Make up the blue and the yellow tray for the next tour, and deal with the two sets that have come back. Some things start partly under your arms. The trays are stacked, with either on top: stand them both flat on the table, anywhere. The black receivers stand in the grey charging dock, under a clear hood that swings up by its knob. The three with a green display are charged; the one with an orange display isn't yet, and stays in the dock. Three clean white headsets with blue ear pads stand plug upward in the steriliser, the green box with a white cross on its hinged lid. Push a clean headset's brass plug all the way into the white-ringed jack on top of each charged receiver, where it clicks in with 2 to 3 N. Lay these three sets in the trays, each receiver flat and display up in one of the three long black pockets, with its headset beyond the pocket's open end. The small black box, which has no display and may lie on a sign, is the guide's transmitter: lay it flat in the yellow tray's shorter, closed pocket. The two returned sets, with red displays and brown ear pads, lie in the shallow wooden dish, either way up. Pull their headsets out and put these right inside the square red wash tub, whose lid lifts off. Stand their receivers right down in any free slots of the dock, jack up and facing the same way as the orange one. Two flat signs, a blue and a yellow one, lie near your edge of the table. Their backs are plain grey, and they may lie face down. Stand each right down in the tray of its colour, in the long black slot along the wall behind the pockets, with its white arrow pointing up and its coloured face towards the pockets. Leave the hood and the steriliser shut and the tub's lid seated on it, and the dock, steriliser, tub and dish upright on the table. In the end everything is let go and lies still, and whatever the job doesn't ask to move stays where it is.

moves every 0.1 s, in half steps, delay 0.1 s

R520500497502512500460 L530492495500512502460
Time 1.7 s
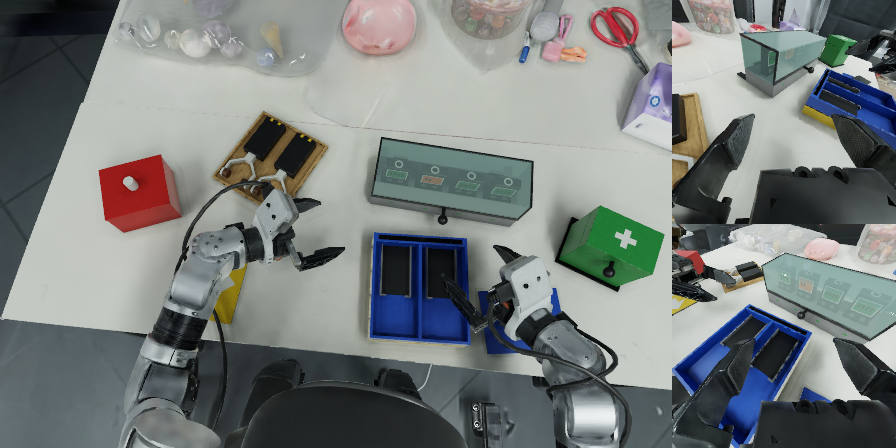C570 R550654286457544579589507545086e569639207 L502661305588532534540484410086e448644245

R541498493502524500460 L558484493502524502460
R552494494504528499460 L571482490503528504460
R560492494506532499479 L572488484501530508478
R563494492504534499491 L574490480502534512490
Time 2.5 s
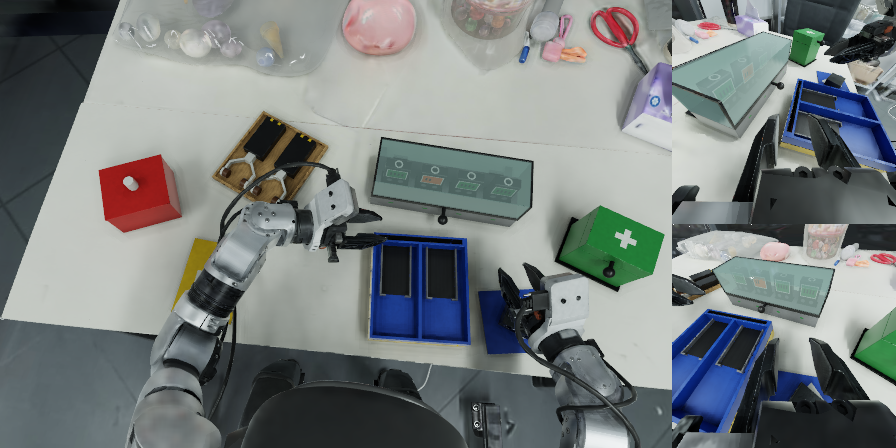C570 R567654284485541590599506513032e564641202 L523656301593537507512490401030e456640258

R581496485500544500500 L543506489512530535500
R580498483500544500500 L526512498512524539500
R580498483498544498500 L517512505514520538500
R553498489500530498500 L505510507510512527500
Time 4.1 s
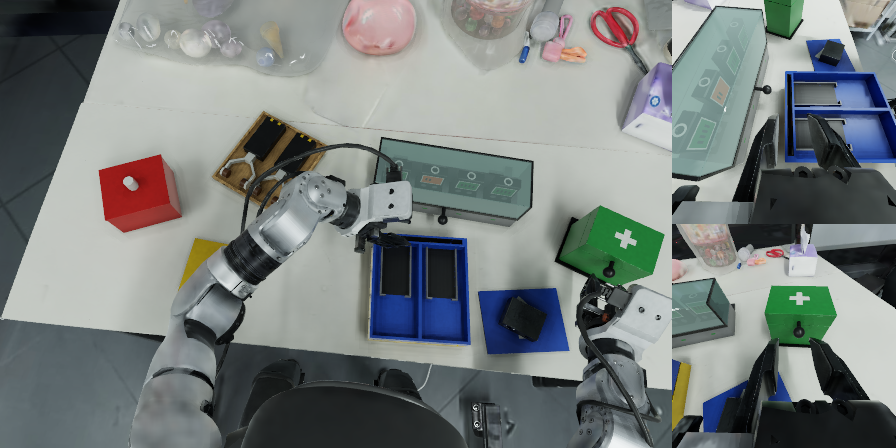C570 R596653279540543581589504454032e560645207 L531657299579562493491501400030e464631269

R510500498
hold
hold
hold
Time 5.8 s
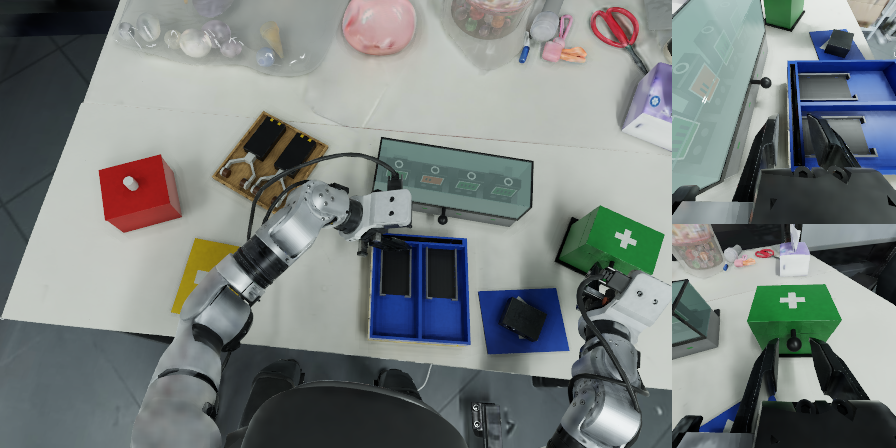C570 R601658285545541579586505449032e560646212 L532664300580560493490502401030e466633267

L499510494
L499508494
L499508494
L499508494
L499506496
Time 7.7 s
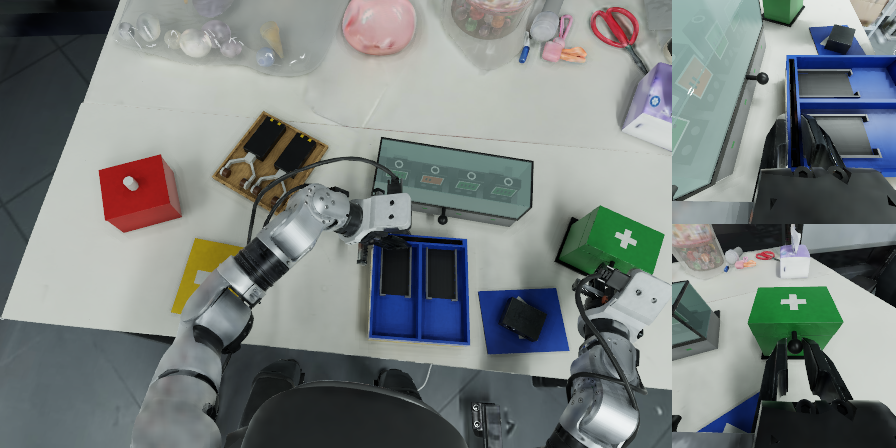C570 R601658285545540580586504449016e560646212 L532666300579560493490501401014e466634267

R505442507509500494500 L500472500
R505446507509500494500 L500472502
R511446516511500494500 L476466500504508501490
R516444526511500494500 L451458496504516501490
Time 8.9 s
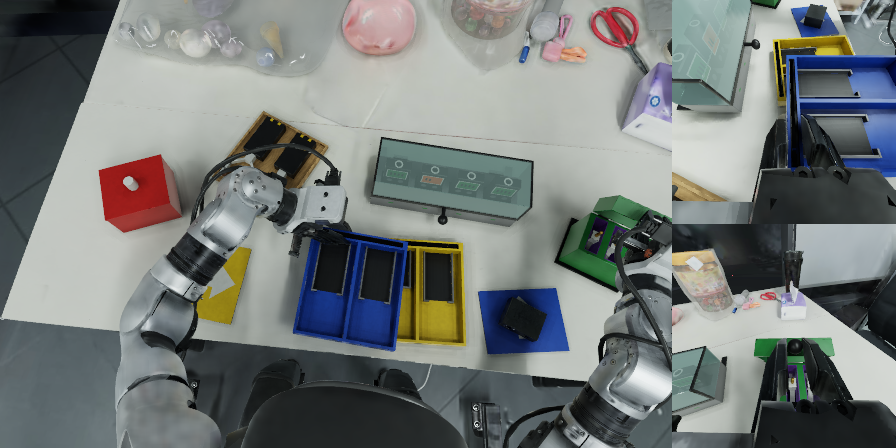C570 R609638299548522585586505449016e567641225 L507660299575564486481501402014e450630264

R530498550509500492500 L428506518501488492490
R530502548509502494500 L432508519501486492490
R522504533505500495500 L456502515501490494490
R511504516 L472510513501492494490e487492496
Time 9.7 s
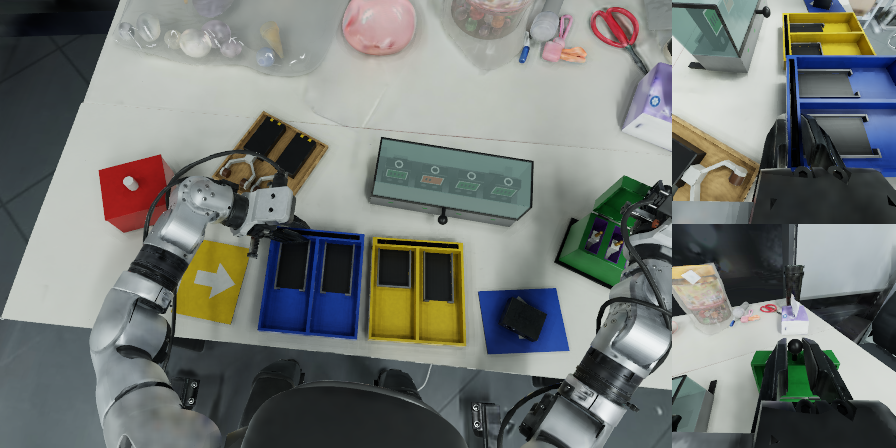C570 R614638309549514586587505450016e568638232 L493666302579561492489502401014e443630261

L497516505
L496516503
L494516503
L494518503
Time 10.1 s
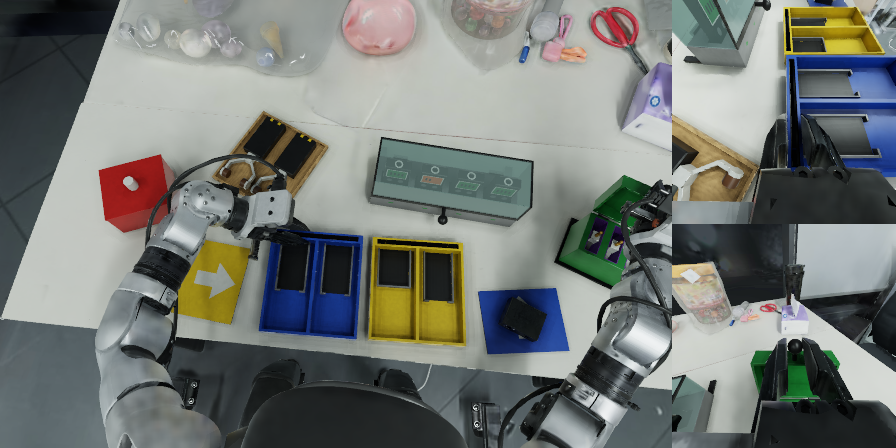C570 R614638309548515586587505450016e568638232 L492669302579561492489502401014e444631261

L494518503
L494512503
L494504503
L496500503
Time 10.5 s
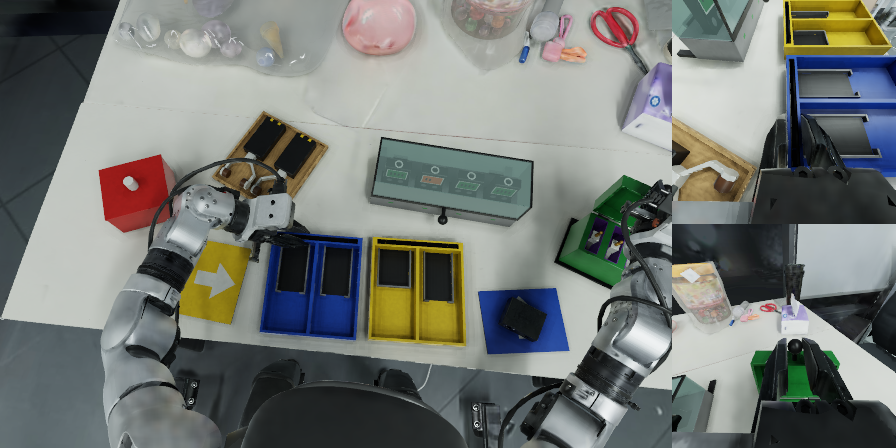C570 R614638309548515586587505450016e568638232 L492671302579560492489502401014e445631261

L496500503
L496500503
L497500505
L496500503
L494502503
L496500503
L496500503
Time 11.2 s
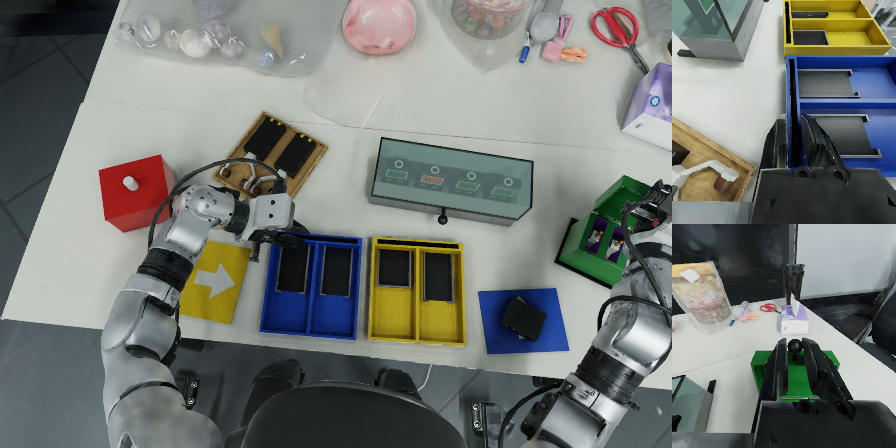C570 R614638309549515586587505450016e568638232 L492671302579560492489502401014e445631261

hold
hold
R500500500500500500516 L498500502500500500514
R500500500500500500516 L498500502500500500514
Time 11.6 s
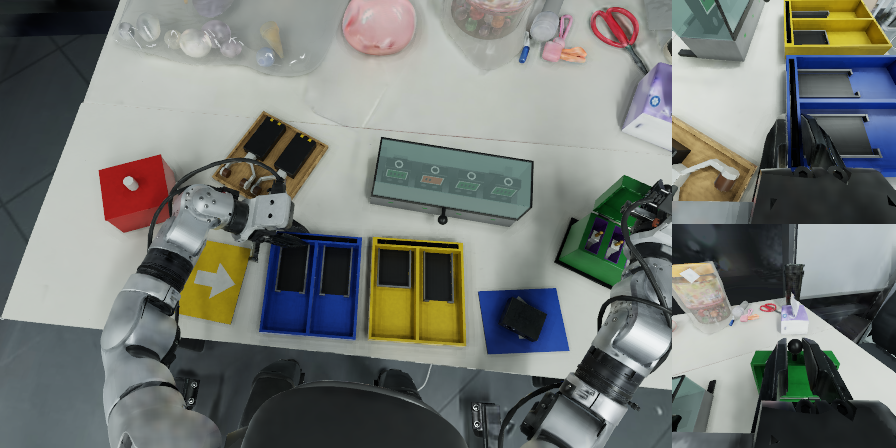C570 R615638309549515586586504450018e568638232 L492672302579560493490502401015e445631261

R496500501500498500511 L500500500500500500511
R494500503 L504498499
R494500503 L504498499
R494500503
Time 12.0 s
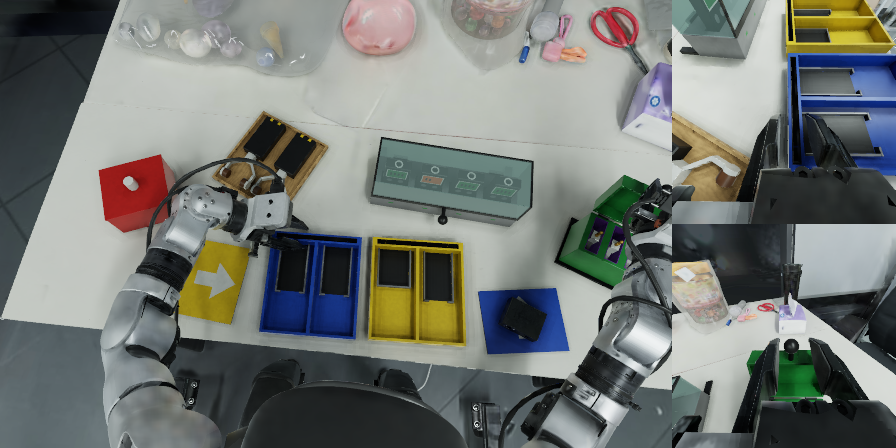C570 R615638309550515585586504449031e568638232 L492672303579561493490502400027e445631261

R496500503
R487496484 L494470499
R476494465 L486440500502498498500
R479492471 L490446502
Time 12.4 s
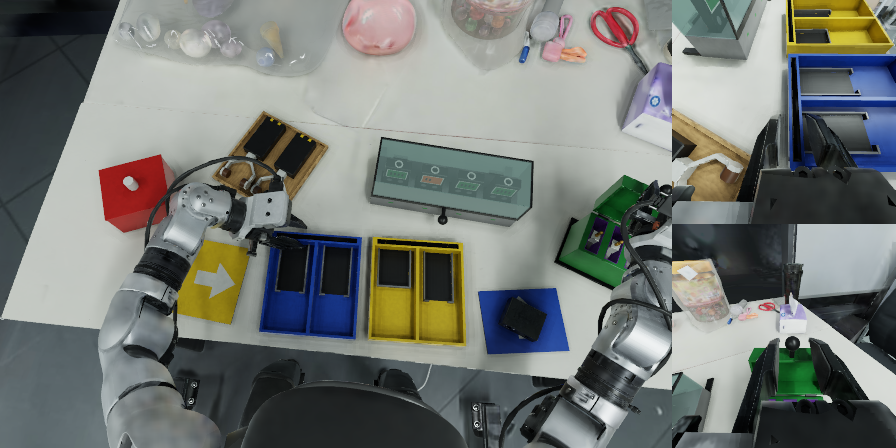C570 R614638307549516586586503450031e568639231 L490669303579561494490503401027e444631260

R470496466499502496500 L492460501500488490500
R460504454497502492500 L485468507501476484500
R458504454496502490500 L483466509503474483500
R453506461495498495500 L484468511505474483500
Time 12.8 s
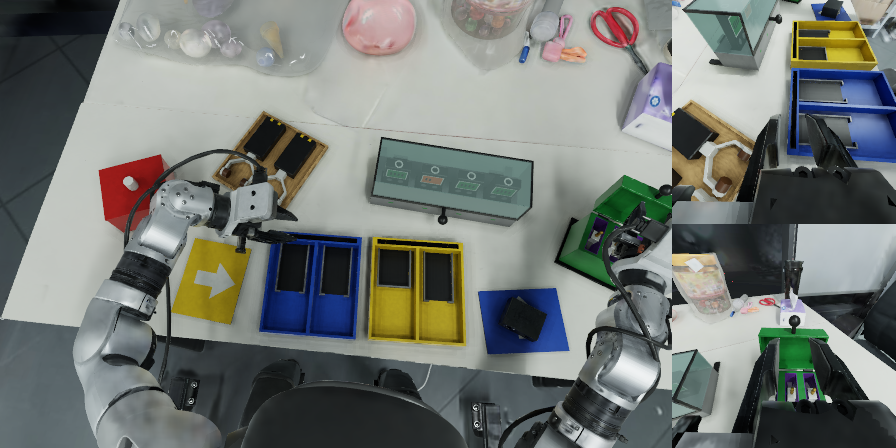C570 R608639300550516585586499449031e565643223 L488662304582557501499504400027e439629257

R447520462492498499500 L482472513505472483500
R443532463490496502500 L480476513505472483500
R441534463488496504500 L480474515505472483500
R441538461487496508500 L478474514506470485500
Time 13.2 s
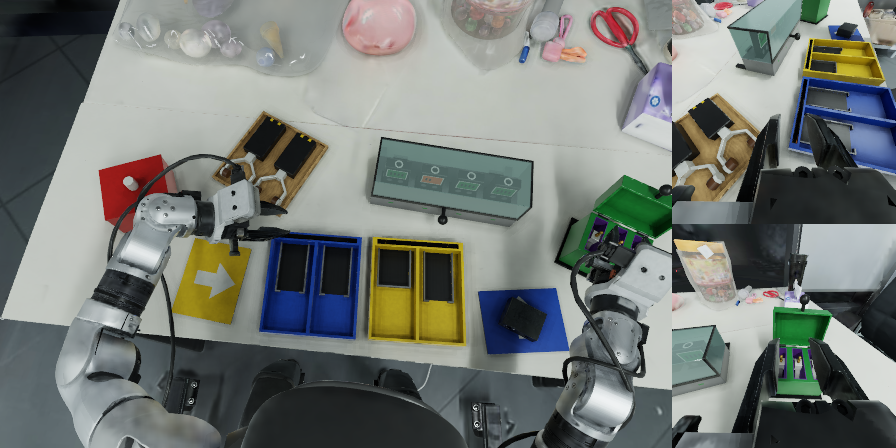C570 R600643292549520585587496451031e561646215 L485659306586549516515506401027e435629252

R443538463486496510500 L476474514504470485500
R445540460484498513500 L476472514504470485500
R446544456482498513500 L474472516504468487500
R448544456482498515500 L474474514504470489500
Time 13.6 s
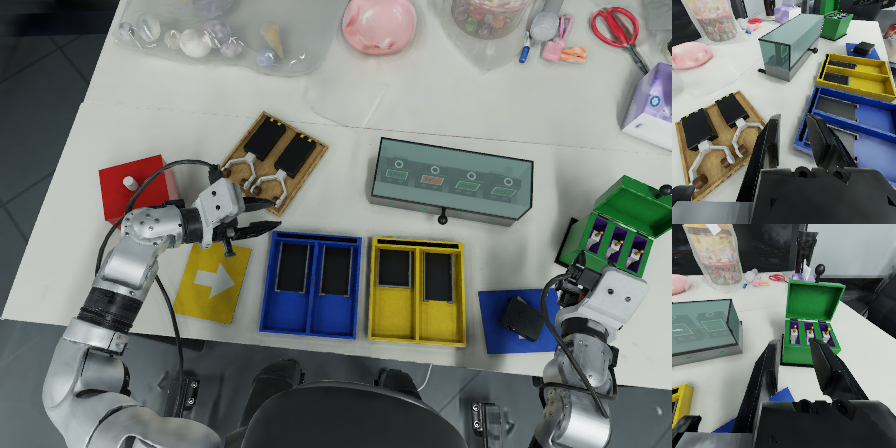C570 R590649285546530584588497453031e555648209 L481655308585542532533506406027e433630247

R448544454482500515500 L474472514502470489500
R447546450481500517500 L470472515502468489500
R449544450481500517500 L470474513500468490500
R449542448479500518500 L468472513501468492500
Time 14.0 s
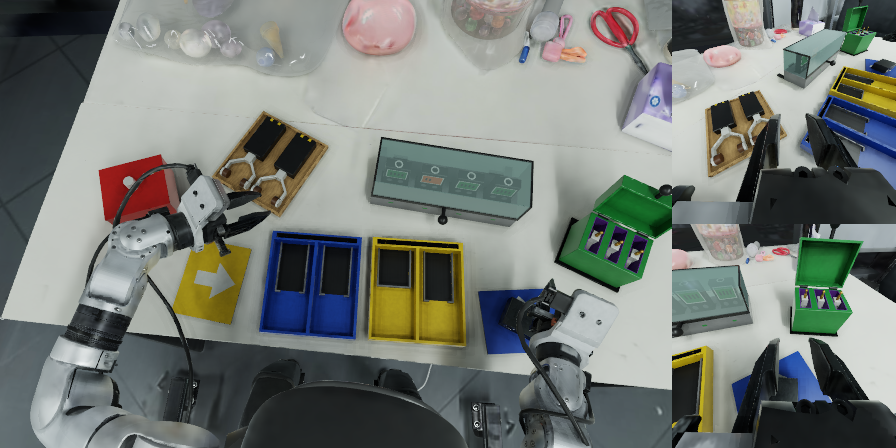C570 R581656277543542580588499453031e550648203 L477651310580536548550505413027e430630242

R446542444477502520500 L466472514501466492500
R449540446477502518500 L468474513501468494500
R468528465484500513500e492492475 L464472514499466494500
R483510485493498505500 L462472514497466496500
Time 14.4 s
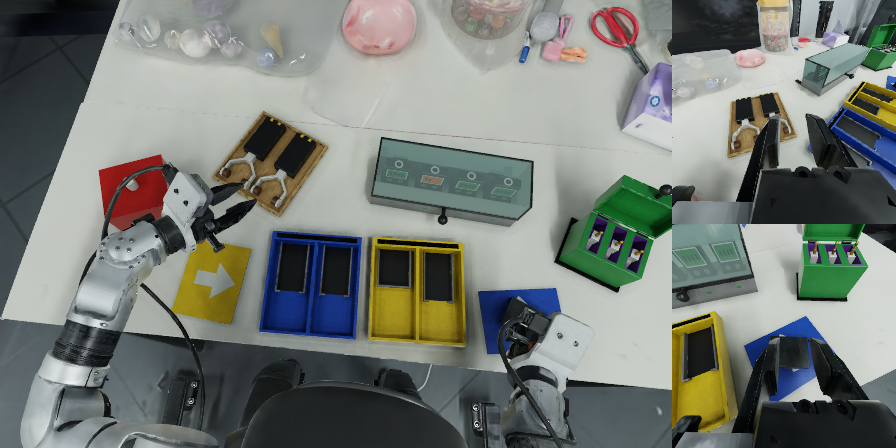C570 R574662268539556573587502452031e545648199 L472646313571532563566503425027e429629238

R489500498 L463474512498468498500
R495500495 L469478509498474500500
R495500497 L473484507496480501500
R495500497e510492484 L477488506496484503500
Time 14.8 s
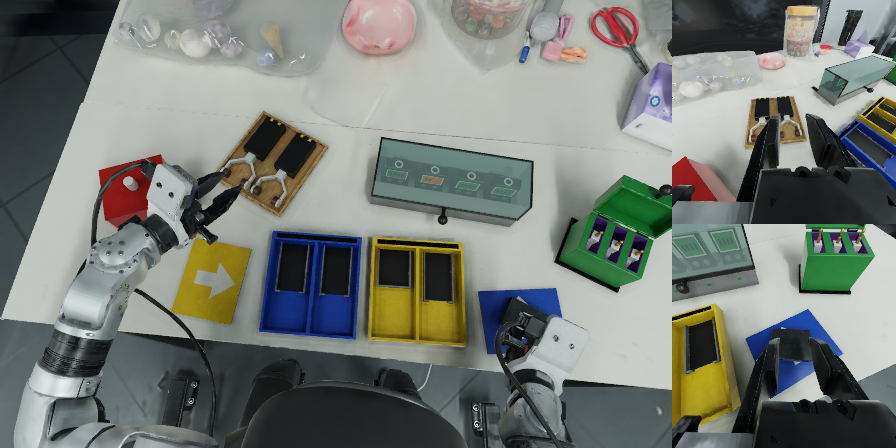C570 R572663267538558572588502452031e546647197 L467642316559532574578501437027e428629236

R495498497e514490484 L478492504496484503500
R494500501 L480492503496486503500
R498504500 L480492503496488503500
R502504498 L480494503496488503500
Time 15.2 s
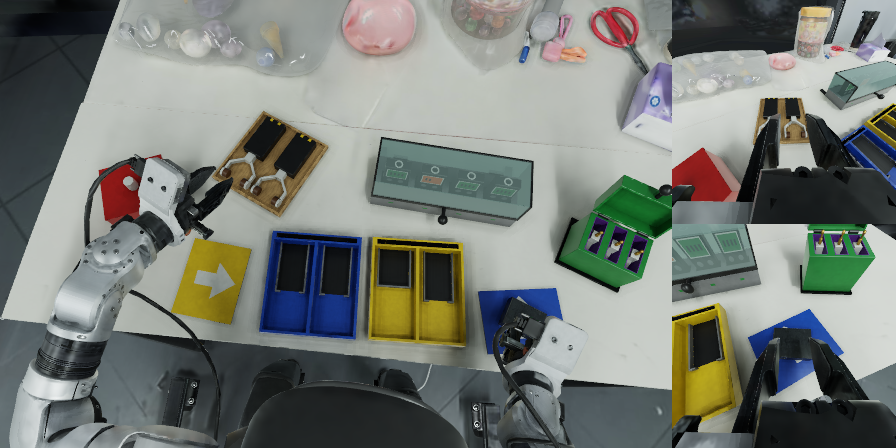C570 R572662267537558573588503453031e547646196 L464640317553533578583501444027e428628236

R504504497 L484494503498490500500
R502506498 L490496502498494500500
R502506498e511492490 L494498499
R502504498e511494490 L496500499
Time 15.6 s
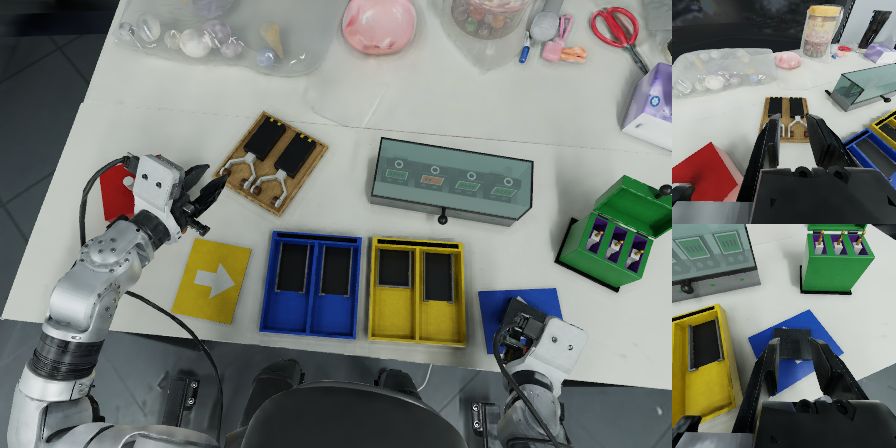C570 R572662267538558573588502452031e547646196 L462639317549534580585500447027e427627236

L494500499
L494500499
L496500499
L496504499
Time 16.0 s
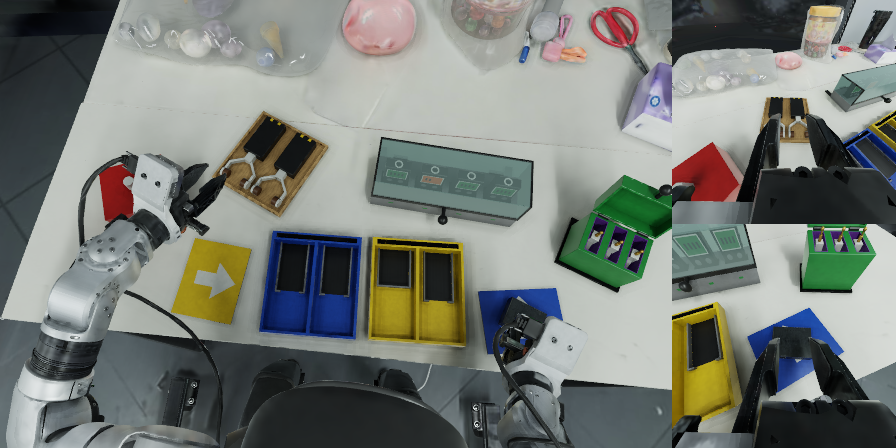C570 R572663267537558572588503452031e548645195 L462638317549534580585501448027e427627236

L498504498
hold
hold
hold
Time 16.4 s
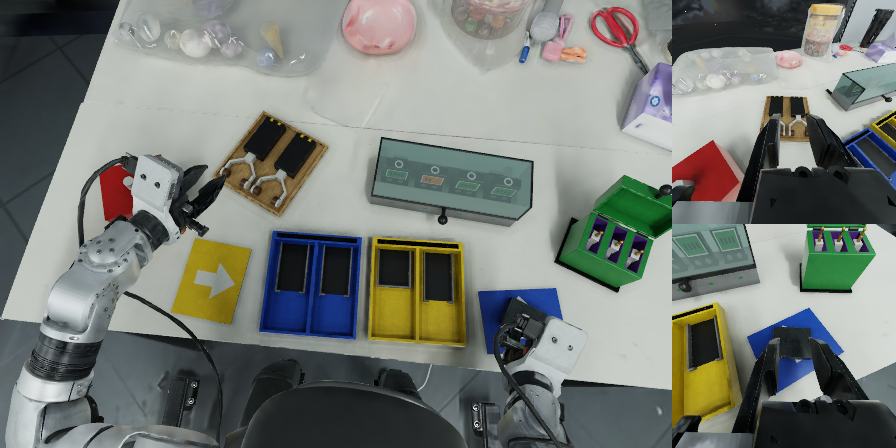C570 R572663267537558572588503452031e548645195 L461639317549535580585501448027e427627236

hold
R500500500500500500536
R500500500500500500536
R500500500500500500523
R500500500500500500505
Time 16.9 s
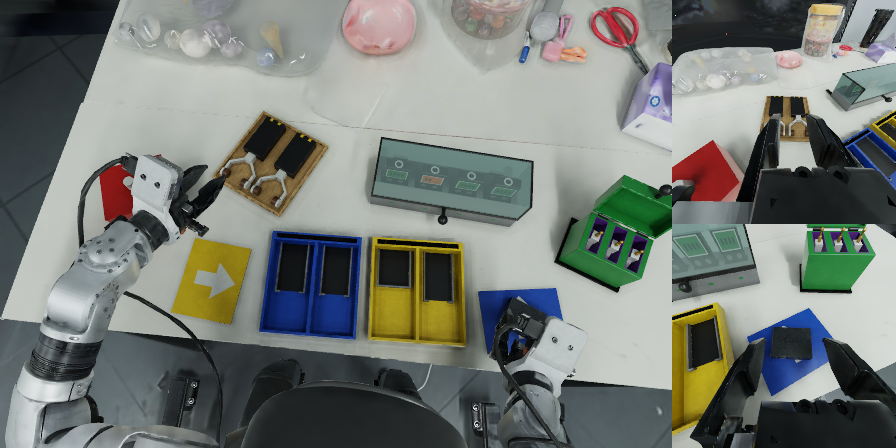C570 R572663267538558572588503452065e548645195 L461639317549535580585501448027e427627236

hold
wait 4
R503512506502502500500
R506522511502506500500
R506526513502506498500
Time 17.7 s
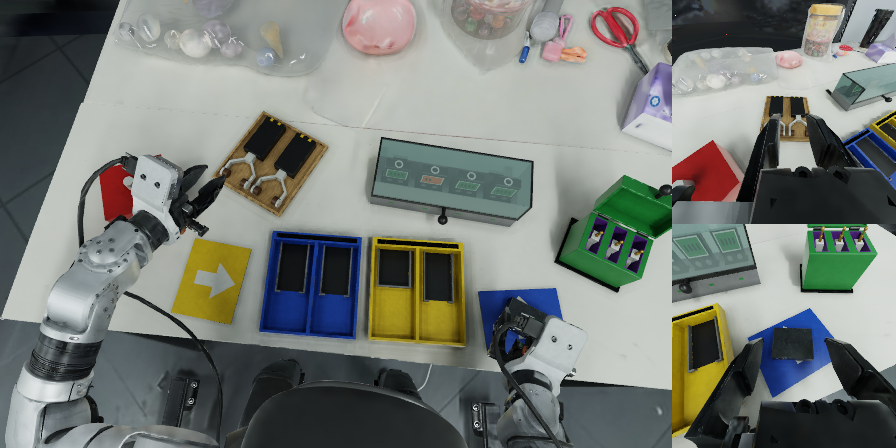C570 R572664267538558572587503452067e548645195 L461639317549535580585501448027e427627236

R504518510
R502512510502502500500
R503512508502504500500
R503514508e506498501
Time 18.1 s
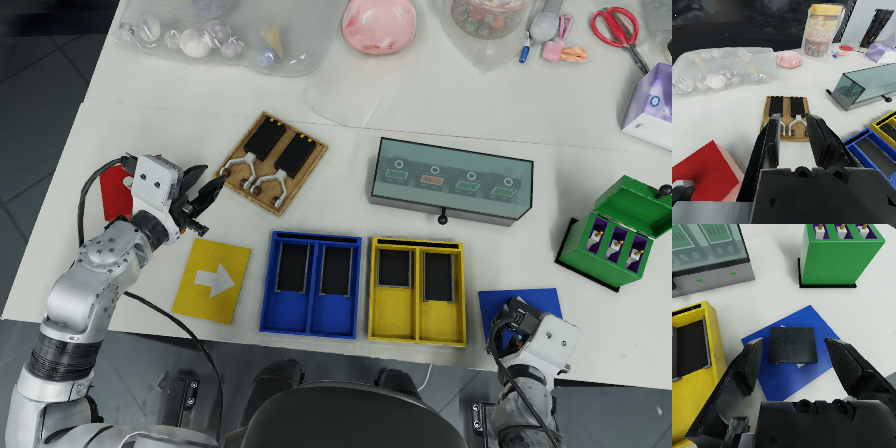C570 R573667269540558571586503449067e548645195 L461639317549535580585501448027e427627236

R502514510502504500500e508498501
R502514510
R500512510
R501506508
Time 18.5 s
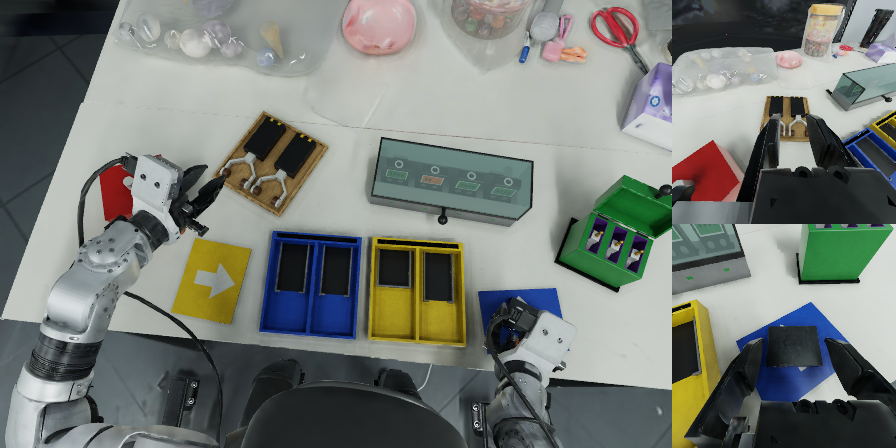C570 R573670270541558571585503447067e549645195 L461639317549535580585501448027e427627236

R501500504
hold
R500496502
R500496502
